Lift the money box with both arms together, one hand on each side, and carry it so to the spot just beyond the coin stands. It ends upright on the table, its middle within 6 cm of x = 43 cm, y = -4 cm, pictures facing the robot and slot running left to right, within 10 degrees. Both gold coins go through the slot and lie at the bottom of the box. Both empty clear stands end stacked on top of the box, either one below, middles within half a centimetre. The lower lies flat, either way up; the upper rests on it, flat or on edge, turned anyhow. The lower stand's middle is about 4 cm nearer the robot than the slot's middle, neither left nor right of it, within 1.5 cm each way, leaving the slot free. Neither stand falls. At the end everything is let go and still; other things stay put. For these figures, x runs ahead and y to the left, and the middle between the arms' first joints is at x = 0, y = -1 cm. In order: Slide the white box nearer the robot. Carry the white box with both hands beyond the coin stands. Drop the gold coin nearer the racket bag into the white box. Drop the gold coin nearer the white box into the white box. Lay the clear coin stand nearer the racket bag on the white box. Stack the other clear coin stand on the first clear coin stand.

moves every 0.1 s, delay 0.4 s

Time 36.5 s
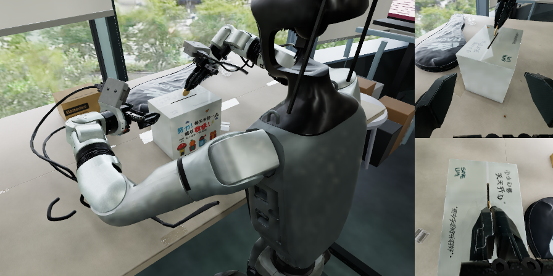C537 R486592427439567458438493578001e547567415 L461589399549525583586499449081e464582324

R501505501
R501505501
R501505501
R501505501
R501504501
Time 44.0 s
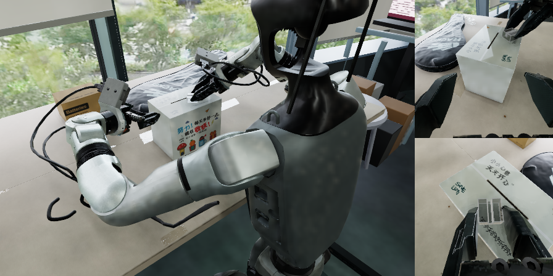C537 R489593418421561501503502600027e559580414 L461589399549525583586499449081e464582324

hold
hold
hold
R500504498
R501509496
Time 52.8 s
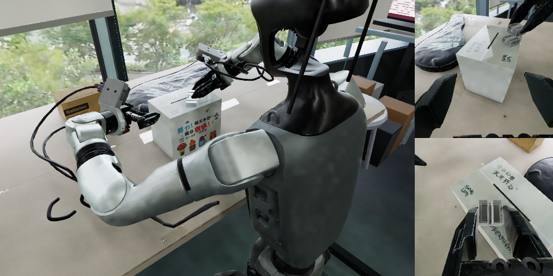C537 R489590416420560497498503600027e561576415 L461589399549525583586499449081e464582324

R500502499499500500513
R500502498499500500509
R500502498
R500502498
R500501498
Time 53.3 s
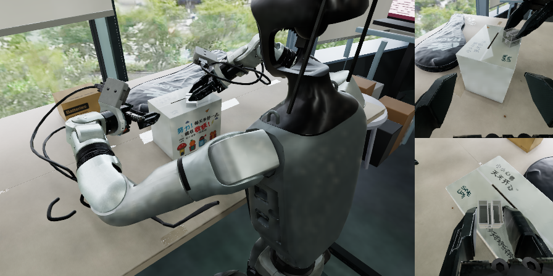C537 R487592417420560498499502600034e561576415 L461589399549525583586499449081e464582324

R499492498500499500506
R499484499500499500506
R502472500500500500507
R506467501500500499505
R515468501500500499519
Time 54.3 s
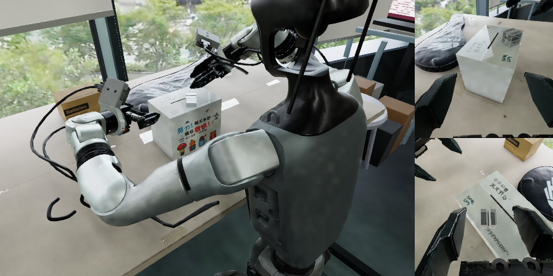C537 R490580417420560498499502600060e560569417 L461589399549525583586499449081e464582324

hold
hold
R501500502
R501500502
R501500502
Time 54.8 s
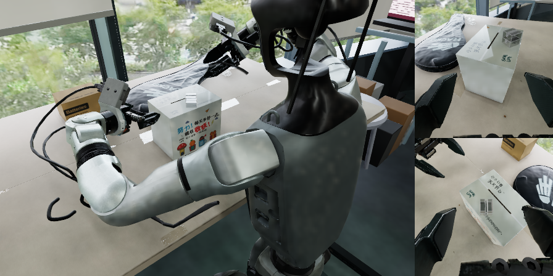C537 R497572416420560498499502600080e567561417 L461589399549525583586499449081e464582324

hold
hold
hold
hold
hold
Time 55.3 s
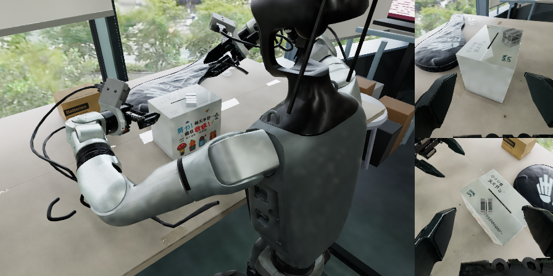C537 R498572416421561498499502600080e567561417 L461589399549525583586499449081e464582324

hold
hold
hold
hold
hold
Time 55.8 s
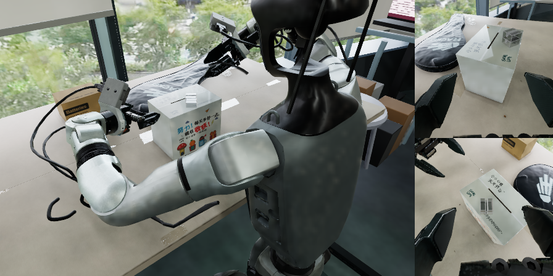C537 R498572416421561498499502600080e567561416 L461589399549525583586499449081e464582324

hold
hold
hold
hold
hold
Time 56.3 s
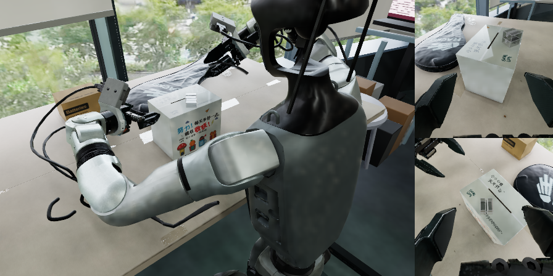C537 R498572416421561498499502600080e567561416 L461589399549525583586499449081e464582324

done
